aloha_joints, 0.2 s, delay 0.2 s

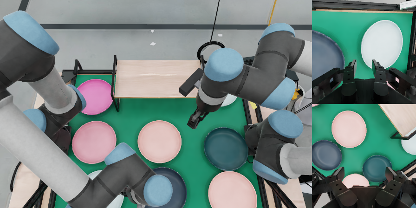R joints -204 -117 117 -89 -89 18, -3 -142 324, -3 -2 -100, 74 -67 -1, 85. L joints -224 -81 115 -106 -102 54, -225 112 134, 5 37 -93, 8 93 37, 34. Camera -288 18 1018, 43 -1 -90, -1 -100 1
[-3.916, -1.406, 2.005, -1.851, -1.786, 0.938, 0.40, -3.554, -2.040, 2.040, -1.550, -1.554, 0.308, 1.00]

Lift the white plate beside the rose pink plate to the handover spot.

[-3.969, -1.284, 2.047, -1.984, -1.809, 0.992, 0.40, -3.554, -2.040, 2.040, -1.550, -1.554, 0.308, 1.00]
